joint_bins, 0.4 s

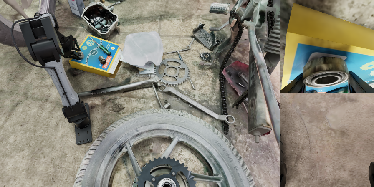R joints -14 76 99 -84 -6 -11, 273 -449 309, 49 -2 -87, -2 -100 1, 98. L joints 97 112 86 -63 25 -72, 20 776 77, 41 7 -91, 15 98 15, 52. Camera 184 6 779, 12 53 -84, 97 -24 -1

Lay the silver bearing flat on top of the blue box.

128 128 128 128 128 128 255 128 129 127 130 128 128 29
